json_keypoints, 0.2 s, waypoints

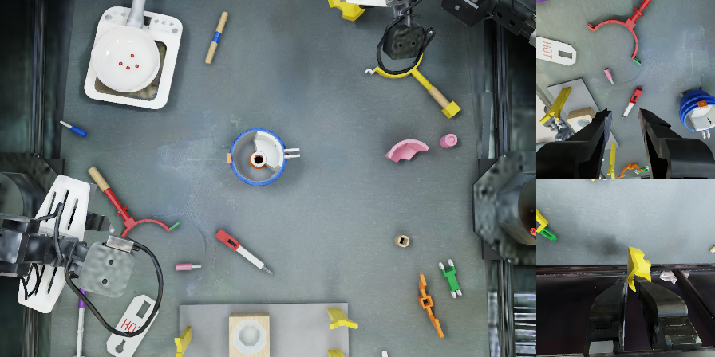R 354 -157 110, 17 19 -97, -18 97 16, 6. L -43 227 233, -8 -25 -96, 96 -28 -1, 24. Camera 0 7 849, 7 0 -100, 0 -100 0
{"right": {"points": [333.8, -179.1, 226.4, 356.4, -169.3, 108.2, 351.8, -143.9, 112.3]}, "left": {"points": [-33.2, 257.4, 348.5, -21.4, 220.8, 232.7, -63.9, 232.9, 233.0]}}

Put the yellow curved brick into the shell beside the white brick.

{"right": {"points": [324.0, -158.5, 247.7, 338.3, -143.7, 129.1, 342.2, -124.6, 133.7]}, "left": {"points": [-33.3, 257.2, 348.6, -21.0, 220.7, 232.7, -64.3, 233.0, 233.0]}}
